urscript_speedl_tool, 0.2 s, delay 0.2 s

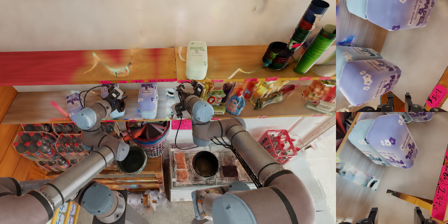R 57 772 647, -24 58 78, -35 -80 48, 52. L -244 769 641, 29 50 82, -35 -74 57, 17. Camera 1096, -1 82 57, 100 1 0

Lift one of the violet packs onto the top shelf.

speedl(in_tool([0.045, 0.008, 0.039, -0.11, -0.01, 0.20]), a=5) # right
rq_move(117) # right
speedl(in_tool([-0.013, -0.009, 0.034, -0.03, -0.04, 0.23]), a=5) # left
rq_move(225) # left
